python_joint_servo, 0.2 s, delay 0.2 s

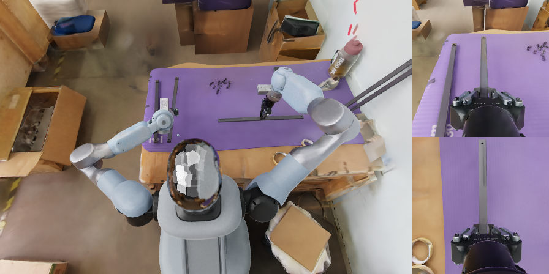R joints -100 -50 47 84 55 -8 -63, 493 -342 94, -1 11 -99, 100 -3 -2, 21. L joints -8 -42 42 -113 -119 27 -72, 587 147 75, 70 -3 -71, -6 -100 -2, 21. Camera -147 -27 1111, 46 -1 -89, -4 -100 -1
right.servo_j([-1.742, -0.872, 0.825, 1.471, 0.955, -0.147, -1.100])
right.gripper.move(0.021)
left.servo_j([-0.148, -0.726, 0.736, -1.981, -2.068, 0.463, -1.255])
left.gripper.move(0.021)

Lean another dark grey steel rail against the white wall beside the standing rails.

right.servo_j([-1.676, -0.879, 0.757, 1.420, 0.868, -0.114, -1.169])
right.gripper.move(0.000)
left.gripper.move(0.000)
